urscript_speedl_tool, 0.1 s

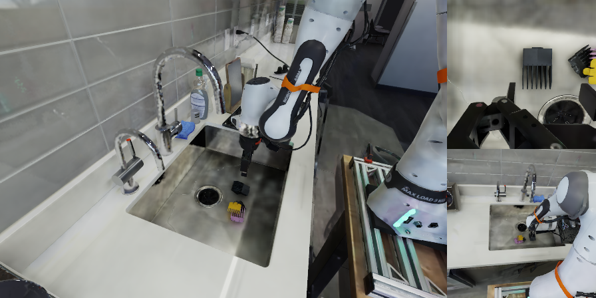R 116 560 623, 1 100 0, -27 0 -96, 72. Camera 688, 3 60 80, 100 -5 0

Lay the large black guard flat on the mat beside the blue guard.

speedl(in_tool([-0.032, 0.001, 0.129, -0.03, -0.03, -0.04]), a=5)
rq_move(48)
